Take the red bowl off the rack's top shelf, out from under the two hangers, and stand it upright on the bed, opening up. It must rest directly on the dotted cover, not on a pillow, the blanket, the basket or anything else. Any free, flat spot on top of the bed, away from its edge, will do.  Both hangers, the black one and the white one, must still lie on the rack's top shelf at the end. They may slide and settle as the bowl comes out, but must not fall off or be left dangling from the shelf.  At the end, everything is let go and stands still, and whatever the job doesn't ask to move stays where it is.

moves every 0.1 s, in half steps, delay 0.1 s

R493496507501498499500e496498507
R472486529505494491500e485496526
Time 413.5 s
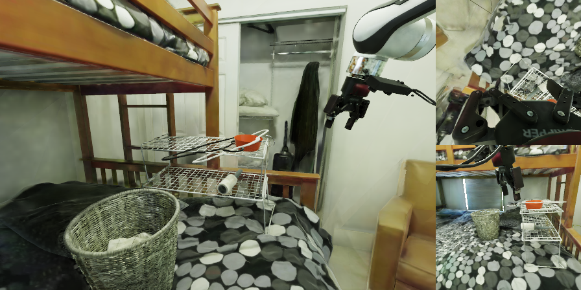C512 R598525427481596521407489465089e633457295

R434474559510486482500e467494556
R388460593517478472500e442494590
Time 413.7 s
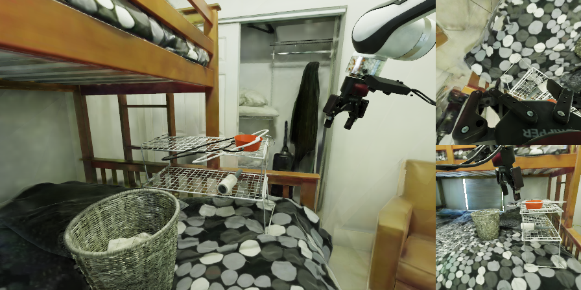C512 R597524427481596521407490463089e633457295

R340454620522470466500e418498623
R296456634525466463500e397506644
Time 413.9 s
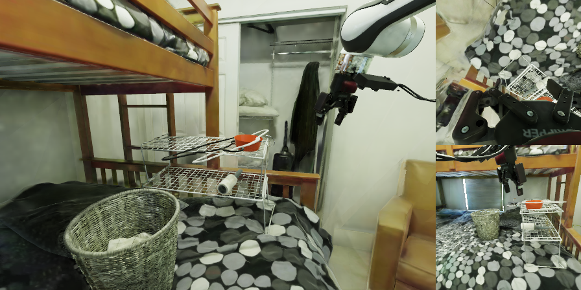C512 R589521432485596525410497457089e630456300

R262462636526464464500e383520656
R324476606520476475500e408520622
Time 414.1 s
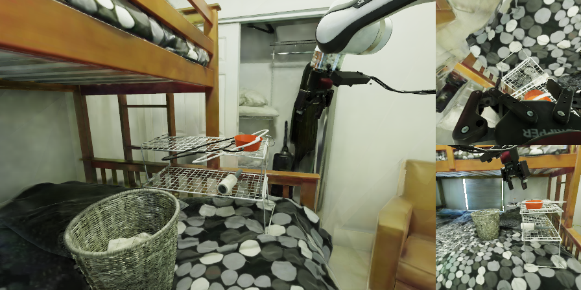C512 R573518439491595530415508449089e623456307

R317484595520476480500e408530616
R318486585520476483500e410540607
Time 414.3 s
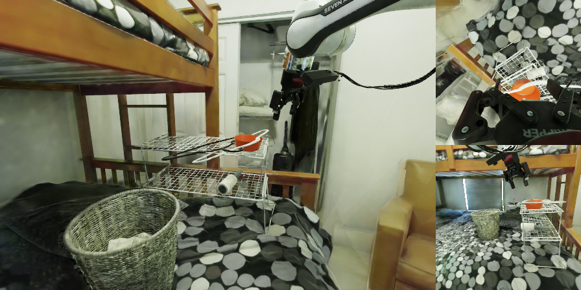C512 R556517445494594534420516442089e616457316

R303482571523474486500e407546599
R308486554521476489500e410548586
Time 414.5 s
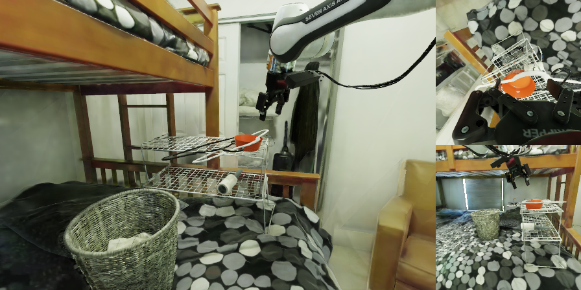C512 R544517449495593537425521438089e611459322

R355490543517482493500e428540567
R419490538511492496500e455530545
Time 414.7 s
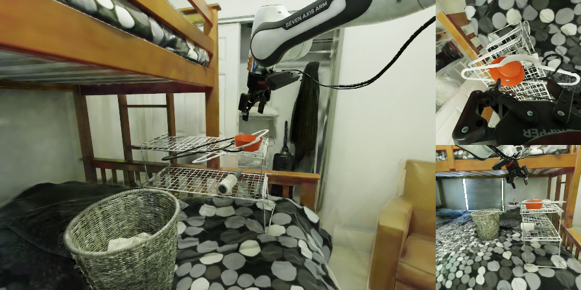C512 R529517451495591541430526433089e605462327

R468486536508498497500
R493484529507502498500
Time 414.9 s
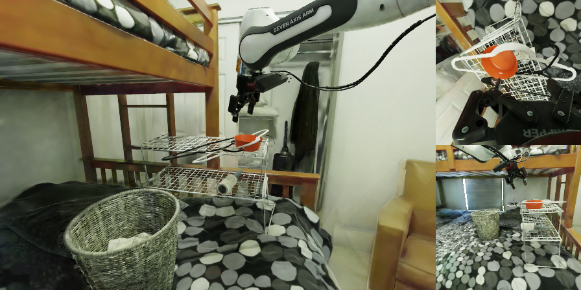C512 R522517452494591542432527432089e602464330

R500484521505502497500
R501486517
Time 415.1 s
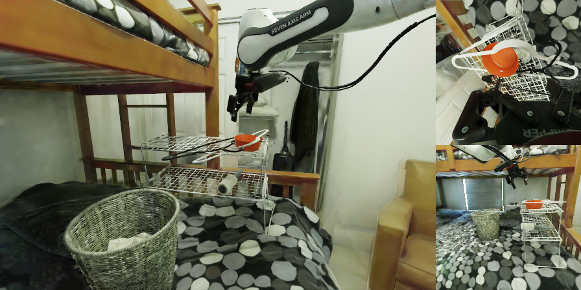C512 R522517453494590543432528432089e601464331

R502488515
R502492513
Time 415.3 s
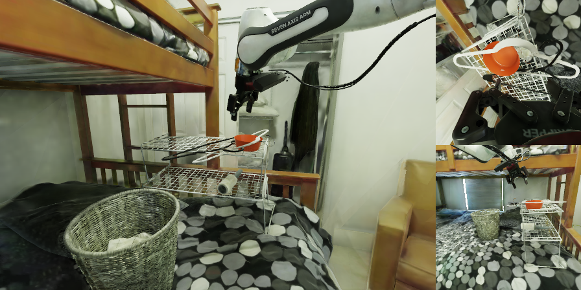C512 R522516454494590544432529432089e601465331

R502498507
hold
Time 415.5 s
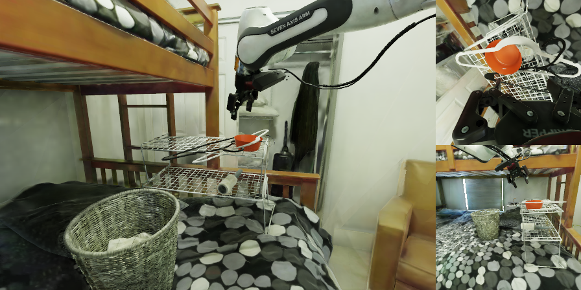C512 R522515455495589545432530433089e601465332

hold
hold
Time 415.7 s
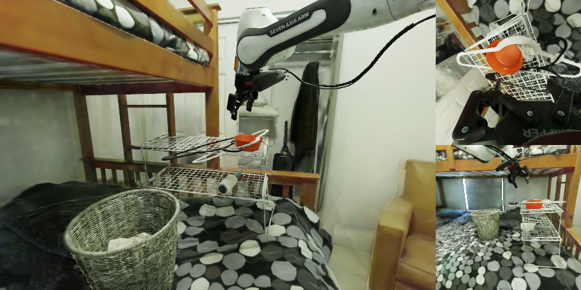C512 R522515456495589545432530433089e600465332

hold
hold
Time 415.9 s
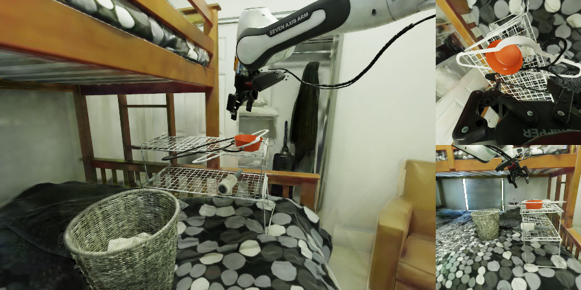C512 R522515456496589545432530433089e600465333

hold
hold
R502530504499500501460
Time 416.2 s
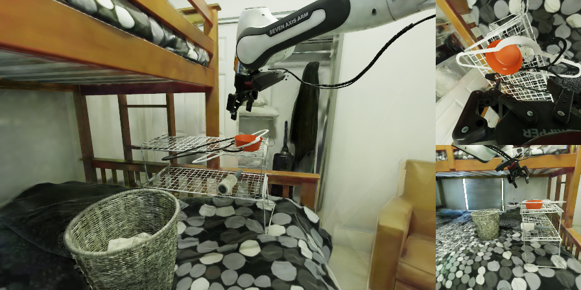C512 R522515456496589545432530433089e600465333

R504558511499500501460
R504586517500500503460
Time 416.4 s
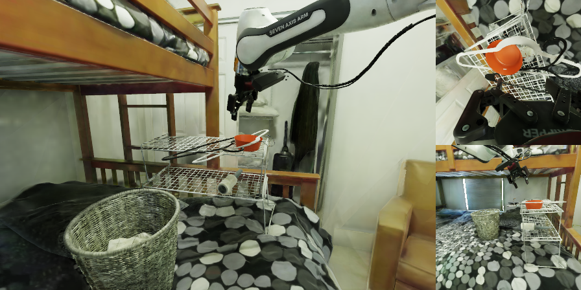C512 R522516456496590544432530433080e600465333

R500576516502498504460
R498580520502498504464
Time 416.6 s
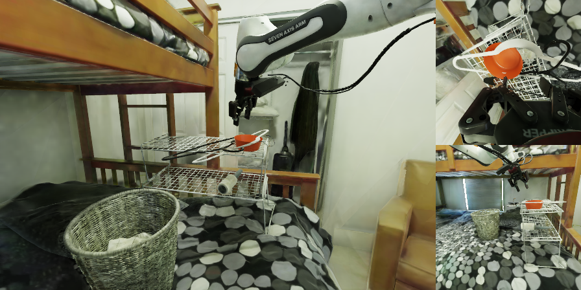C512 R522522457496590543432529433061e600466334

R498574520502498504473
R498570520503498505483
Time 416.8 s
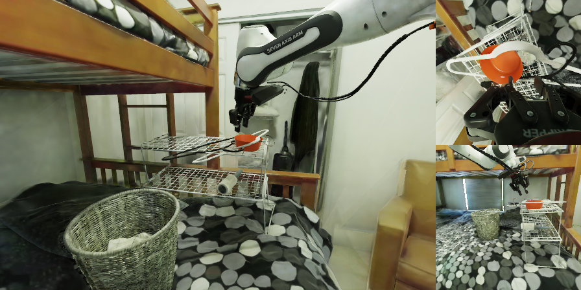C512 R522528458496590543432529433043e599467335

R498566520503498505492
R500548516
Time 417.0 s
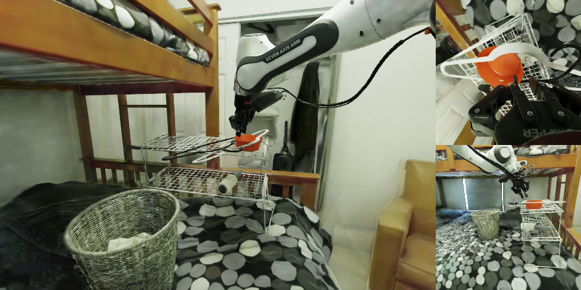C512 R522533460496590543432529432030e598468337

R499538513
R499530513
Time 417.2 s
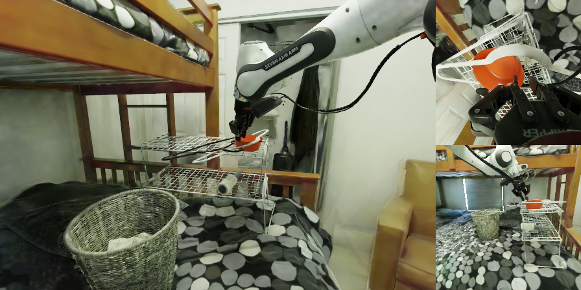C512 R522537461495590542432528432030e598469338

R498526511
R498526511
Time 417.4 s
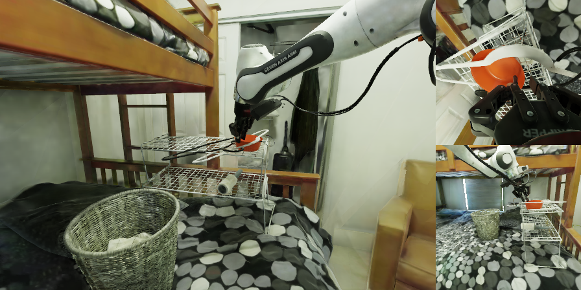C512 R522539462495590542432528432030e598469339

R498524511
R499522513
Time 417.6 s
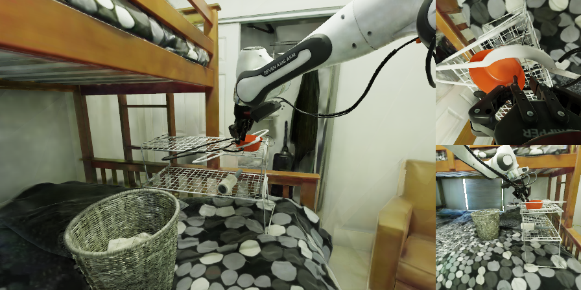C512 R522541463495590542432528432030e597470340

R499522513
R499520513
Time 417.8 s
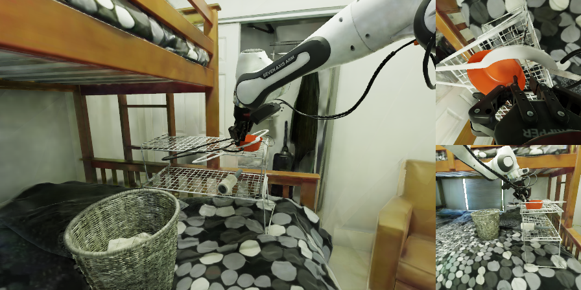C512 R522542463495590542432528432030e597470340

R501514511
R501508508
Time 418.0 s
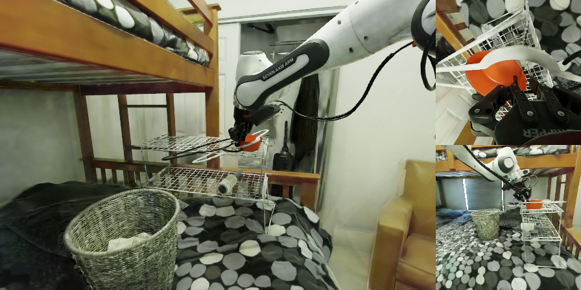C512 R522544464495591542432528432030e597471341

R500504506
R500502506
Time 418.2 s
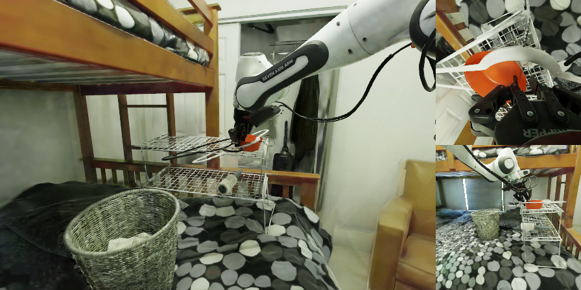C512 R522544464495591542432528432030e596471341

R500500506
R503502503
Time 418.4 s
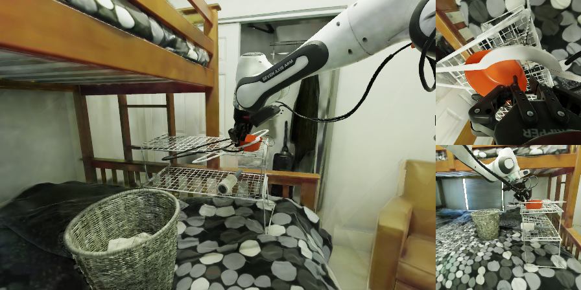C512 R522544464494590543432528432030e596471341

R503504500
R501502496
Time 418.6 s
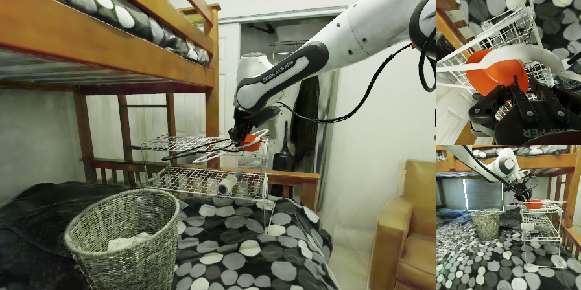C512 R522544465494590544432528432030e597471341

R500500494
R500498494
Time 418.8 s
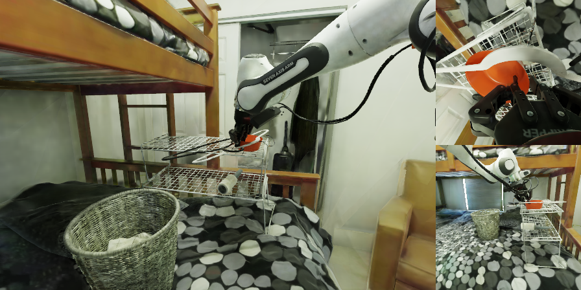C512 R522545465493590544432528432030e597471341

R500496494
R501496496
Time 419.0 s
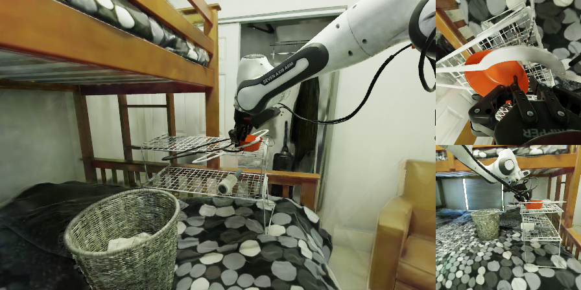C512 R522545465493590544432528432030e596471341

R503496497
R503496497
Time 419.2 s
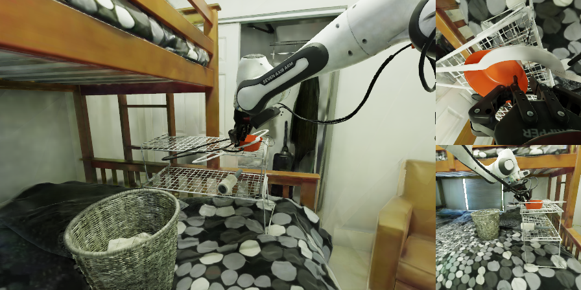C512 R521545465493590544432528432030e596471341

R503498497
hold
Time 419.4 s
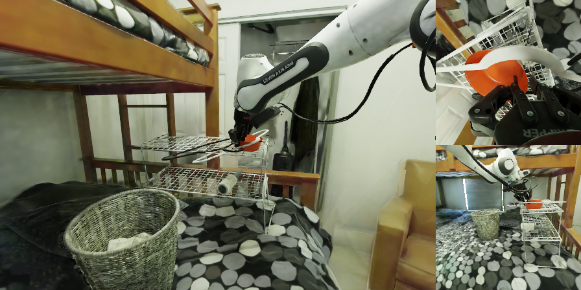C512 R522544465493589544432528433030e597471341

hold
hold
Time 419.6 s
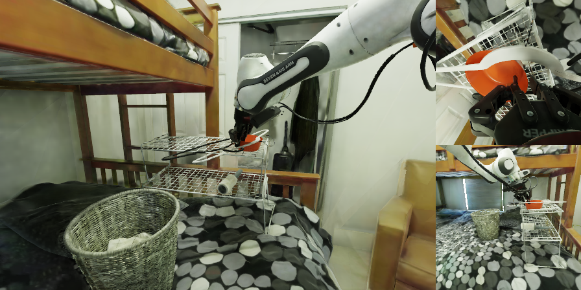C512 R522544465493590544432528433030e597471341

hold
hold
R500500500499500499470
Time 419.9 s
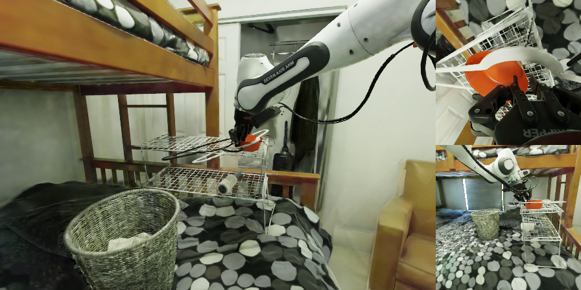C512 R522544465494590544432528432030e597470340

R500500500499500499470
R500500500499500499474
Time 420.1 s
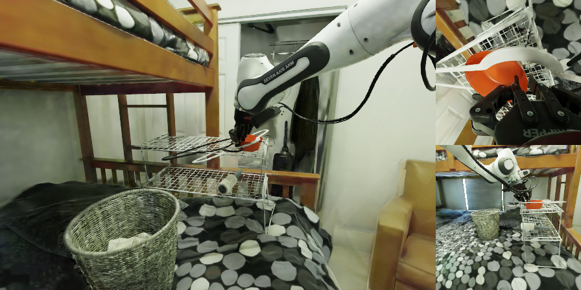C512 R522544465494590544432528432022e597470340

R500500500499500499483
R500500500499500499493
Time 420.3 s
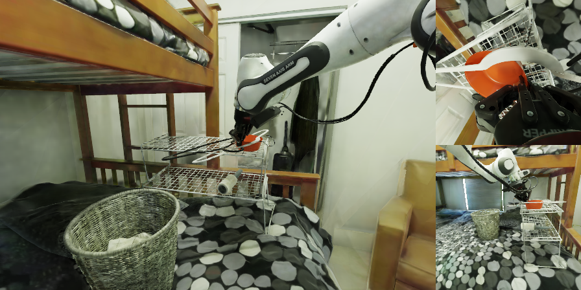C512 R522544465494590544432528432006e597470340

R500500500499500499495
R500500500500500500495
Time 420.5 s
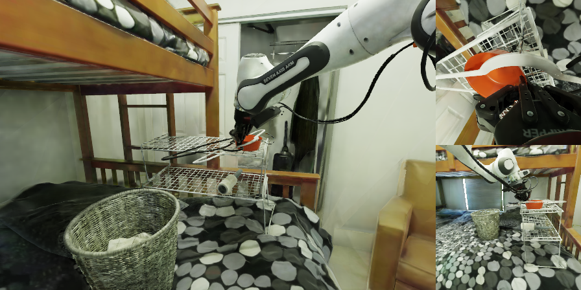C512 R522544465494590544432528432005e597470340

R500500500500500500495
hold
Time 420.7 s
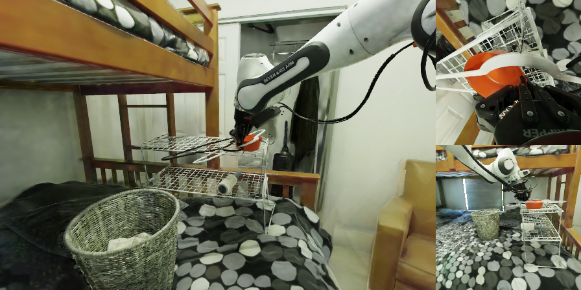C512 R522545464494590544432528432005e597470340

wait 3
R495488514490494505495
R489476528481488510495
R483466544471482515495
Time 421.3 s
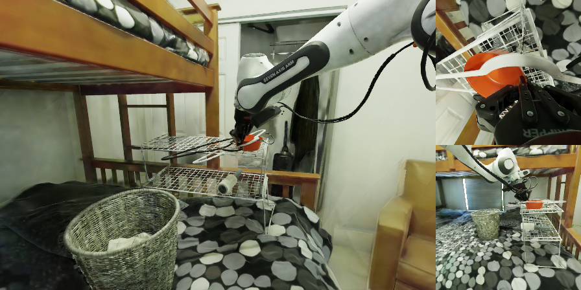C512 R522544464493591541432526431005e597471341

R475460561469478520495
R470462567472478531495
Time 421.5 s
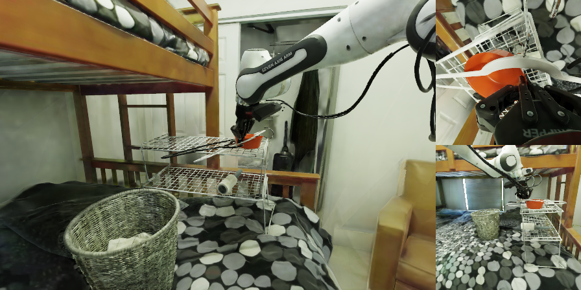C512 R523541465491593535434520428005e597472343

R466466569475478540495
R466468566482478548495
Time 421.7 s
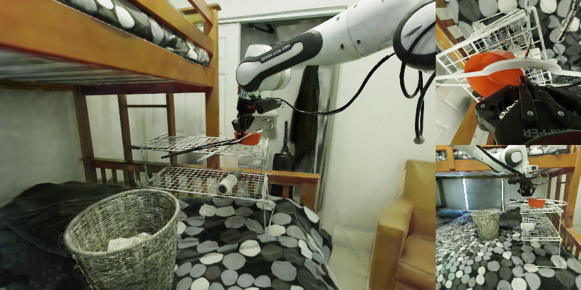C512 R522538468484595527436511424005e597475348

R470466561485480553495
R474466557489484557495
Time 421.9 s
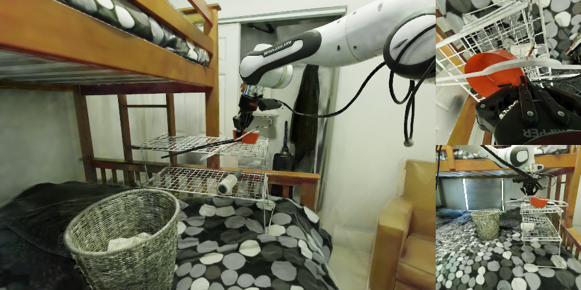C512 R521536472473594521439500421005e598478353

R479464551492490560495
R484466545497496561495
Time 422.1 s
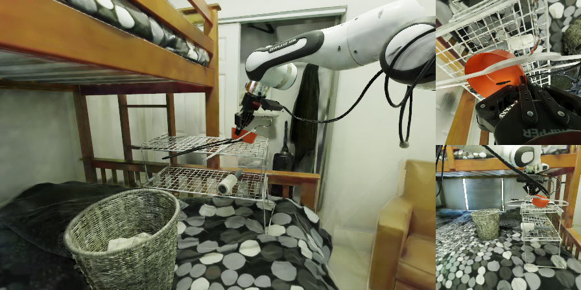C512 R520534474460590517442490419005e600480356

R488466543502504561495
R494470543505508561495
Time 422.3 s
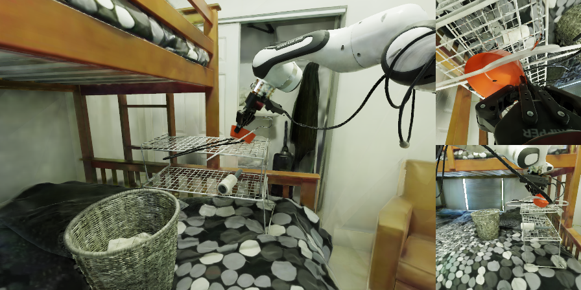C512 R519531477448584514445480419005e603481358

R499476537504512559495
R497482527508514558495
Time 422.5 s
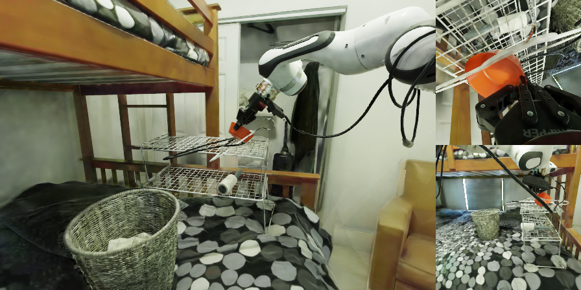C512 R518529479436576515447472420005e606481359

R494482519512516553495
R483486504519520548495
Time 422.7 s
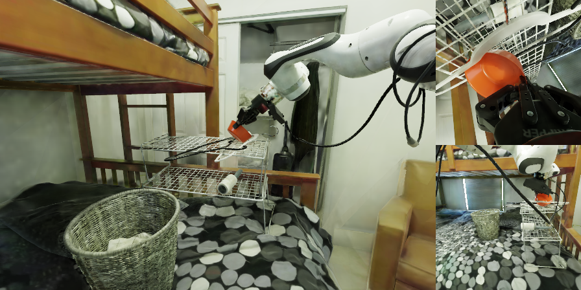C512 R517528482426565517450464421005e609481359

R474486490521522545495
R471476485520522534495
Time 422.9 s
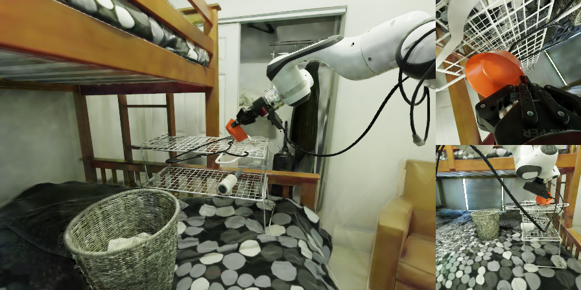C512 R514526483418554522453460421005e611480359

R474468487516520525495
R485442492510516506495
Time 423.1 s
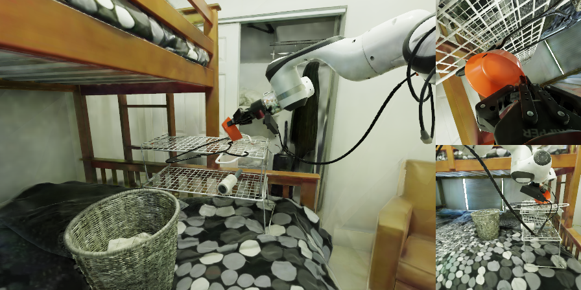C512 R509524481414544527454459421005e611478357

R494418498505514494495
R507398498500514479495
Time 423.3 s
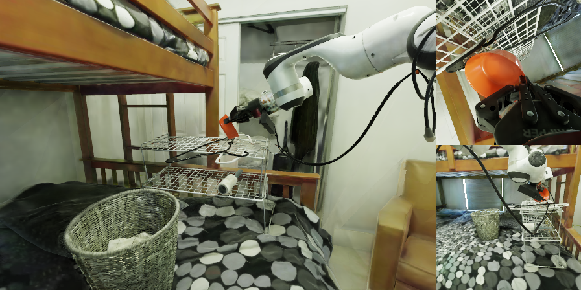C512 R506521480414542529454460421005e611477356

R511384499498516469495
R511414502498514475495
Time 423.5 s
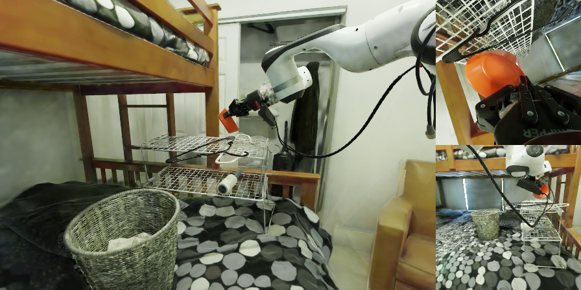C512 R506513479417546531450463422005e610475353

R512448505499510486495
R516486512498508493495
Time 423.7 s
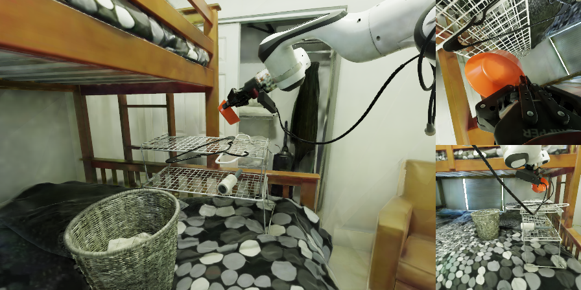C512 R505505477421552532446466423005e608473350

R518508519497506497495
R518512522
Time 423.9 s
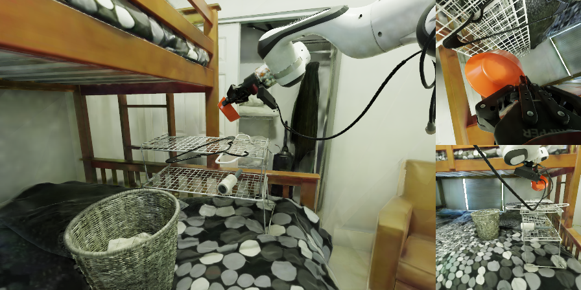C512 R505503477422553533445467423005e608472349

R512508519
R508506515
